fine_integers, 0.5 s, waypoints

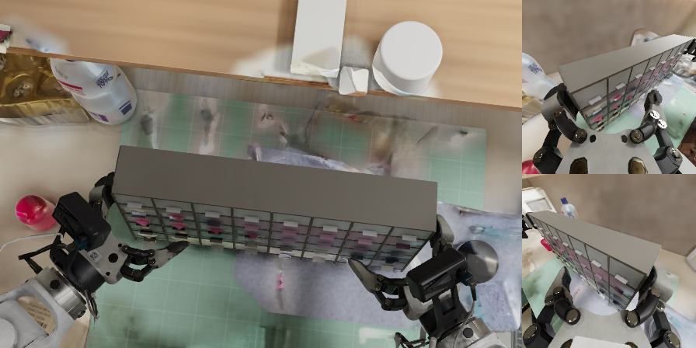R 398 -165 203, 79 59 -16, 58 -81 -11, 120. L 396 151 203, 79 -59 -16, -58 -81 11, 120. Camera 236 -13 1178, 22 3 -97, 12 -99 0
39776,-16507,20340,-20167,-5481,-16538,12020,39570,15120,20271,20147,-5497,16534,12020

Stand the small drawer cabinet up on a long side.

36540,-15594,19914,-19756,-5733,-16538,11856,36672,14226,20066,19814,-5735,16531,12020
